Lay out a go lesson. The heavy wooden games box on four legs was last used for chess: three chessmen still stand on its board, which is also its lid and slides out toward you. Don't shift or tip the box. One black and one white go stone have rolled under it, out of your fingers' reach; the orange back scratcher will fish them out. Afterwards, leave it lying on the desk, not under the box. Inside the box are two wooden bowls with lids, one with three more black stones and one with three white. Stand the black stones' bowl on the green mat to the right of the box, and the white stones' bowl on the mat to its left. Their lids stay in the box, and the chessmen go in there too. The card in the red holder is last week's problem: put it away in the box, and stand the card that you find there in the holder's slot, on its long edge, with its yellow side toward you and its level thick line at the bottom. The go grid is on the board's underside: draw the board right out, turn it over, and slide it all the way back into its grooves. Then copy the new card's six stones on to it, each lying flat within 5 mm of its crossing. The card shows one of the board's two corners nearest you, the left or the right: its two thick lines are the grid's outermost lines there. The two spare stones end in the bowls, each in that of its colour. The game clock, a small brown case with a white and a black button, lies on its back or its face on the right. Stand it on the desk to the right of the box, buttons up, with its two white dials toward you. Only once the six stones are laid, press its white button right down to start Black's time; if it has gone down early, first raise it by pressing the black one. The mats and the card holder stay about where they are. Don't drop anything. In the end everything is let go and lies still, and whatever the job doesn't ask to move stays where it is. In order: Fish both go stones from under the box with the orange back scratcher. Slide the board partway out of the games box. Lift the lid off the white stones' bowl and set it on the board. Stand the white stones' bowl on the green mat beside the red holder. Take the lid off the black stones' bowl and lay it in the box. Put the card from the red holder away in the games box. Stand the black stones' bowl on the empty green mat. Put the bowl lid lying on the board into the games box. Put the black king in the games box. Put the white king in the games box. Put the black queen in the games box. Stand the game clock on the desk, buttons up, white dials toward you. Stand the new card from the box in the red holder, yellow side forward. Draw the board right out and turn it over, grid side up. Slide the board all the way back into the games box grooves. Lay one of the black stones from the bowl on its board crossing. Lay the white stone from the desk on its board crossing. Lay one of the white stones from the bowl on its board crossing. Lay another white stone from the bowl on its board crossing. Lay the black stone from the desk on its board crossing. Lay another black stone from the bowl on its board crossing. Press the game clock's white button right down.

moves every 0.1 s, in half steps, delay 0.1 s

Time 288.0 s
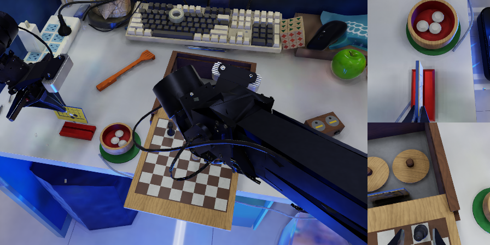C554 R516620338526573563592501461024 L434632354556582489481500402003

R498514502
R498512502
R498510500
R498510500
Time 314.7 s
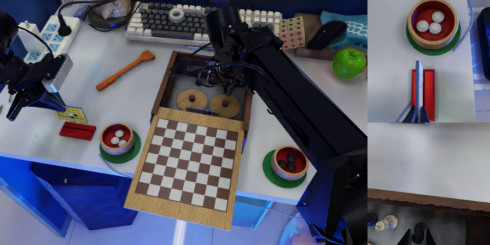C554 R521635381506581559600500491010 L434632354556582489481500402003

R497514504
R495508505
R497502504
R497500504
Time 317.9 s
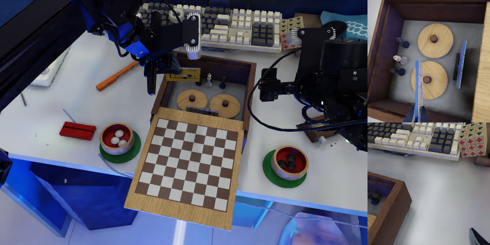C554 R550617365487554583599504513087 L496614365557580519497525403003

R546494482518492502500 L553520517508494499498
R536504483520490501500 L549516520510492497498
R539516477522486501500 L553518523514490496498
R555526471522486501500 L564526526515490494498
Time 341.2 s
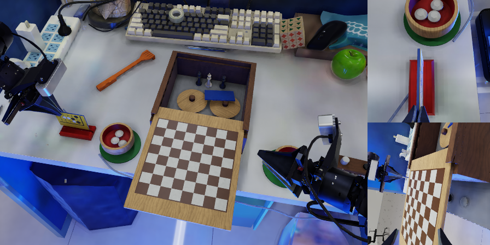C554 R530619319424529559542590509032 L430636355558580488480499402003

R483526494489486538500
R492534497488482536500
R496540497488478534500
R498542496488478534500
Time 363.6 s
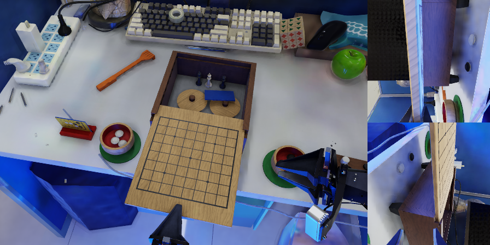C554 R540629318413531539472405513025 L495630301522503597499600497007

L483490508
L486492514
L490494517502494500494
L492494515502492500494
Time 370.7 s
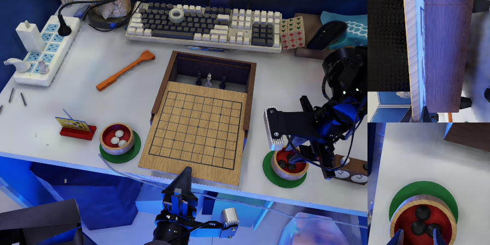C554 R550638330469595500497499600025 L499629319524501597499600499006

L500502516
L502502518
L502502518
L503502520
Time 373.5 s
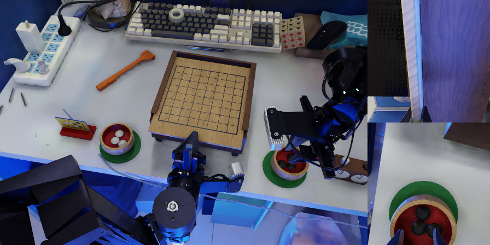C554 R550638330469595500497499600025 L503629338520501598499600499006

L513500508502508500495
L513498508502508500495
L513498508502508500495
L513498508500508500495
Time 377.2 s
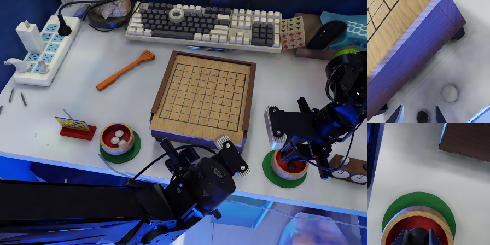C554 R548640331459591500497499600018 L505639328522561576557556439026

R501484496 L507508493473494475500
R500490498 L505512493466492472500
R500490500 L505514493466492472500
R500490500 L505514493468494472500
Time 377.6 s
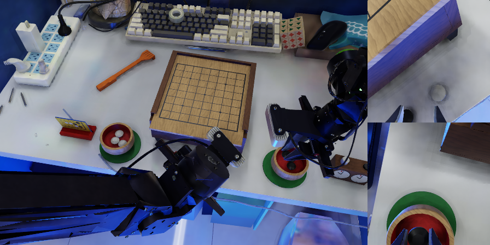C554 R548638330459591499497500600018 L505642327529570565568533434026

R500490500 L505512493468494472500
R500492500 L505506495477496479500
R500494500 L503508496477496481500
L505510495475496477500
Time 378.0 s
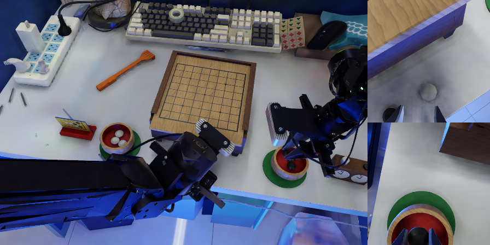C554 R548637330459591499497499600018 L506644326537575555574512434026

L503508496480496482500
L501504496489498491500
L503502494
L501502496
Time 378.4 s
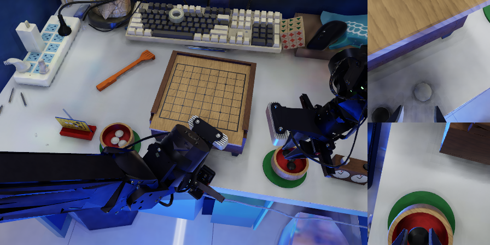C554 R548637330459591499497499600018 L506645327541576550577501436026

hold
hold
hold
hold
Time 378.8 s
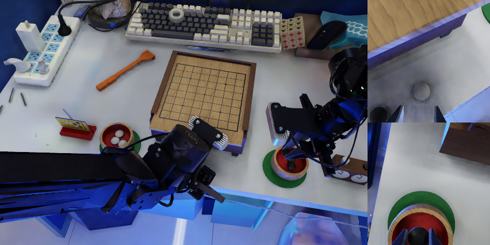C554 R548637330459591499497499600018 L506645326542577549576500435026

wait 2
L507514507
L514530514
L516530518
L516520516
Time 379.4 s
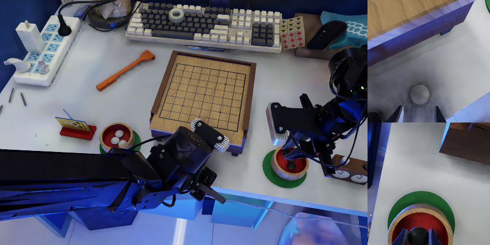C554 R548637330459591499497499600018 L507649327541578548576500435026

L514506514
L509504511
L507502507
L507500505
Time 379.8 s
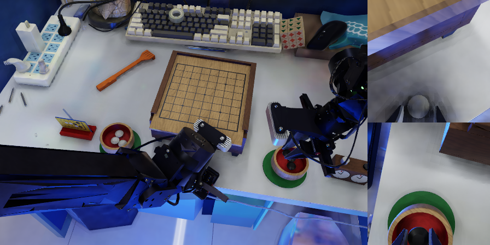C554 R548637330459591499497499600018 L509651329541577548577500436026

L504502503
L504506503
L504506503
L502504502
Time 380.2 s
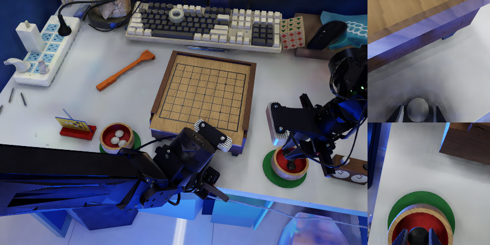C554 R548637330459591499497499600018 L509652329541577549577499436026

hold
hold
L500504502500502500474
L500504502500502500474
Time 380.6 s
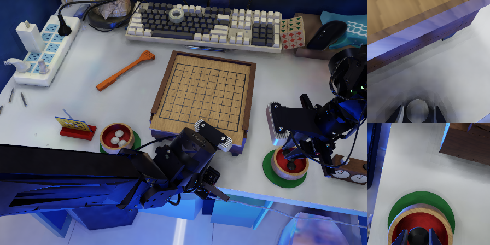C554 R548637330459591499497499600018 L509652329542577549577499436018

L500504500500500500483
L500502500500500500483
L500502500500500500483
L498492496
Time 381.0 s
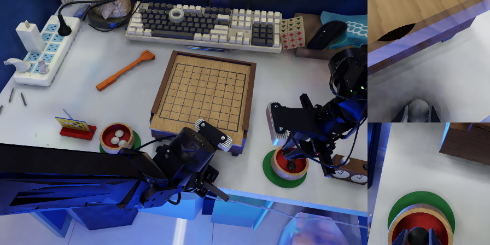C554 R548637330459591499497499600018 L510652329542576549576499435018

L495480495
L491458489
L488436485
L488424483
L486428482
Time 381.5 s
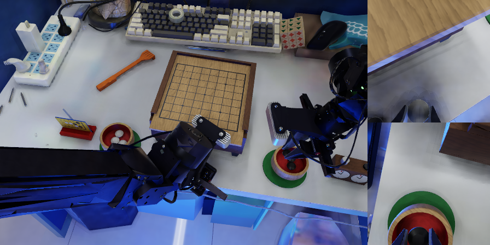C554 R548637330459591499497499600018 L508643327543576548576499435018

L489456489
L496480497
L500492500
L500490502
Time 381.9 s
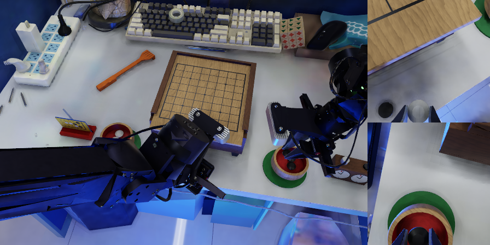C554 R548637330459591499497499600018 L506639325542577548575499434018

L500490502
L501490504
L502490502
L502492502
L502494502
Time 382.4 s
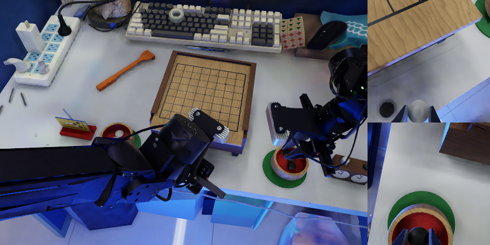C554 R548637330459591499497499600018 L506638326542577548576500435018

hold
hold
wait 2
L498462502
L499424504
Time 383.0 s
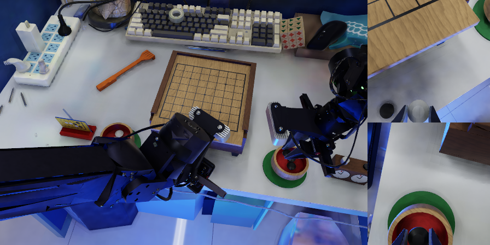C554 R548637330459591499497499600018 L506636326542577548576500435018

L498414529
L494430551
L490476566497500504490
L492506564497502506490
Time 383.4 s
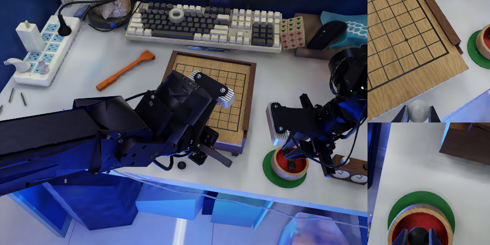C554 R548637330459591499497499600018 L507620334543575551577499437018

L497520553497506506490
L502514530496506502490
L503510526
L503512524
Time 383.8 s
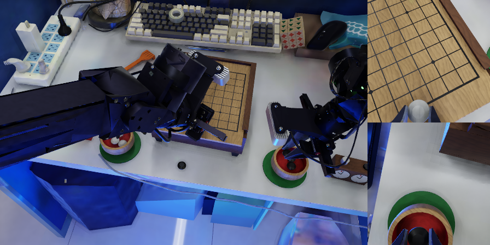C554 R548637330459591499497499600018 L506621344541576550577500436018

L502514528
L501512524
L502510518
L502510514
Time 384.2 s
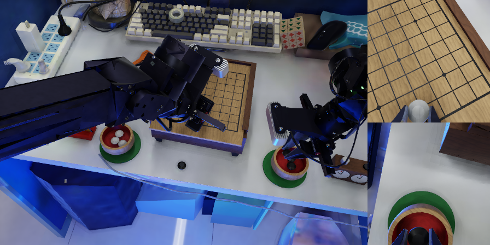C554 R548637330459591499497499600018 L506622349541576550577500437018

L502510514
L502510514
L500510514
L501510508
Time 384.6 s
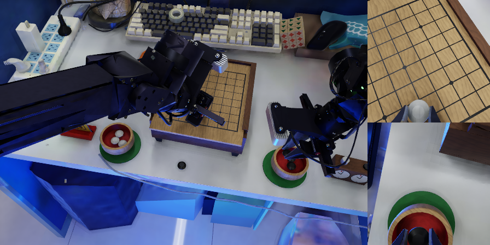C554 R548637330459591499497499600018 L506622351541576550577500437018

L502510504
L502510500
L502508498
L502508498
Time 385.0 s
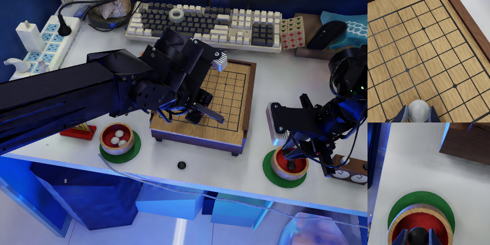C554 R548637330459591499497499600018 L506623352541576550577500436018

L502508500
L502508500
L500504500
hold
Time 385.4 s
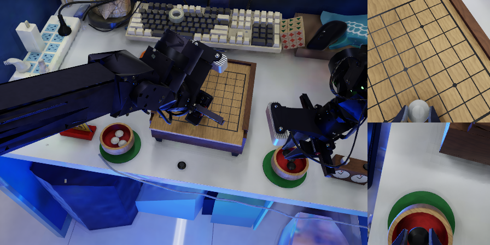C554 R548637330459591499497499600018 L506624352542577549577499436018

hold
L502512502
L502524504
L503524506
L503518506
L502506504
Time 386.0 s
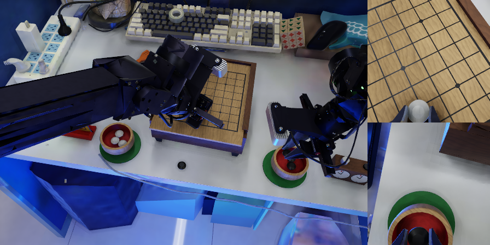C554 R548637330459591499497499600018 L506627352541577548576499436018

hold
hold
hold
hold
hold
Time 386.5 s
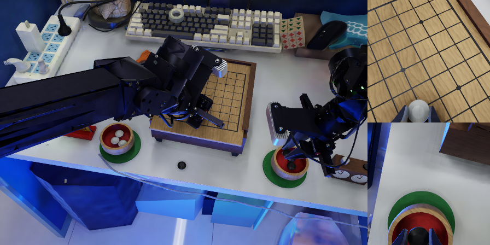C554 R548637330459591499497499600018 L506627353542577549576499436018

L500500500502500500514
L500500500502500500506
hold
hold
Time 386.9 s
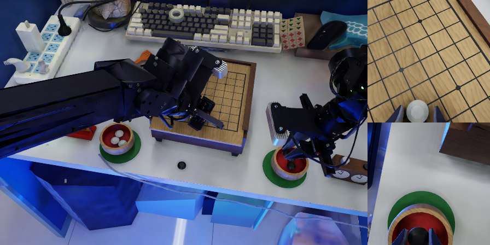C554 R548637330459591499497499600018 L506628353542577549576499435024

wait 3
L498492498
L498486496
L495476493
L491468489
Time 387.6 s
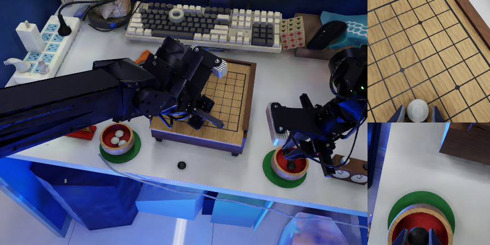C554 R548637330459591499497499600018 L506626352542576549576499435023

R481480510500506500490 L470466488498494502500
R463458523500514500490 L448468491494488503500
R455452526500518500490 L438474492493484505500
R451458525498520500490 L429490493493480505500
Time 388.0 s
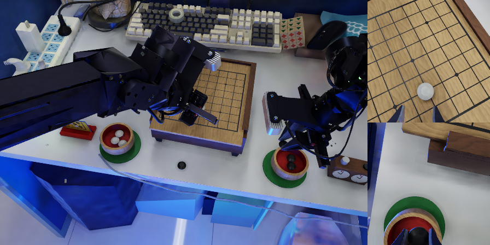C554 R544631334459591503501497600018 L501620350540577549578499437023

R451460526496522501490 L420500492491478505500
R453466528496520501490 L423502494491478505500
R449480529494522501490 L425514496491478505500
R444490533494522501490 L427528493491476505500
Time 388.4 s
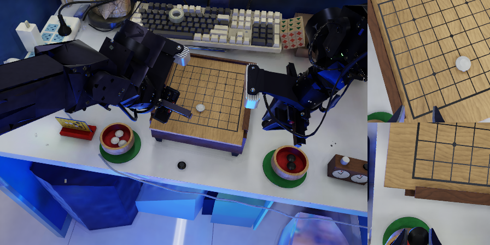C554 R535622339459591508512497599018 L487619349532580550585499447023

R444494535496522501490 L431536495491478505500
R442506536496522501490 L435540496492478503500
R444514537496522501490 L441542499492478503500
R446520535496520501490 L448542501494480503500
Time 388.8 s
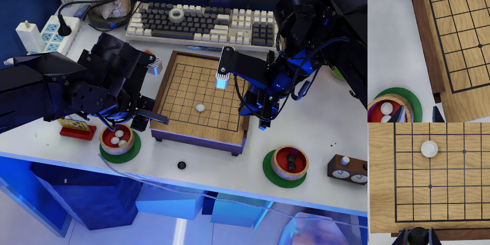C554 R523621346460591512524498597018 L475626348523584549591499458023

R467516524498514498490 L466526500496486501500
R487510512498508498490 L472520502498488500500
R499506504 L474518501498488500500
R504506503 L472524502496488502500
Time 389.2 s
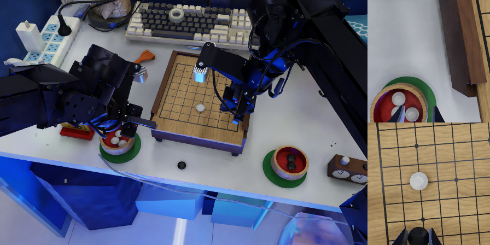C554 R517622349461591513530499595018 L468632347518586548594499466023

R504508503 L476520501498490502500
R502508504 L480516501498490502500
R502508504 L482516500498492502500
R501506504 L482514502498492500500
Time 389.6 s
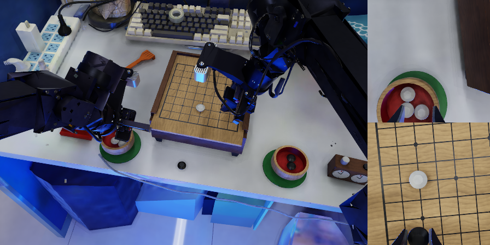C554 R517623349461591513530500595018 L465635347515587548596500471023

R501502504 L482514500498492500500
L484514500498494500500
L488512500498494502500
L492508501
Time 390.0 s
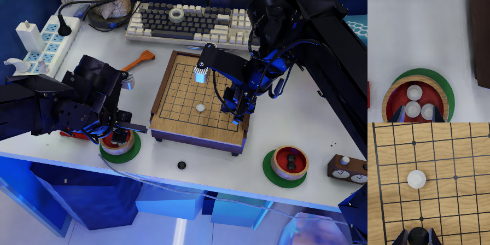C554 R517623350462591513531500595018 L462637347514587547596500473023

L494506501
L496504499
L496504499
L496506499
L496506499
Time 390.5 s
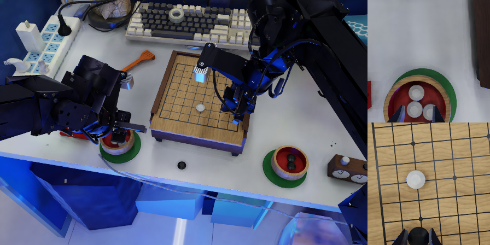C554 R517623350462591513531499595018 L462637347513587548597500474023

L496504499
L498504500
L498504500
hold
